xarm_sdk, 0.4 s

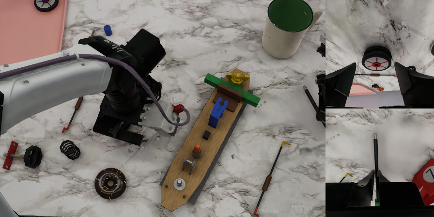R 290 -301 48, 43 14 -89, 30 -95 -1, 7. L 281 143 37, 2 -2 -100, -96 27 -3, 87. Camera 1 -1 697, 41 6 -91, 4 -100 -5
right.set_servo_cartesian([290.1, -301.4, 47.5, -179.5, -26.8, 17.5])
right.set_gripper_position(72)
left.set_servo_cartesian([280.7, 143.1, 36.9, -178.4, -1.0, -105.8])
left.set_gripper_position(848)

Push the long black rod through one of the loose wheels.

right.set_servo_cartesian([294.1, -300.5, 56.2, -179.8, -27.8, 17.7])
right.set_gripper_position(0)
left.set_servo_cartesian([279.8, 146.1, 24.8, -180.4, -0.2, -106.3])
left.set_gripper_position(837)
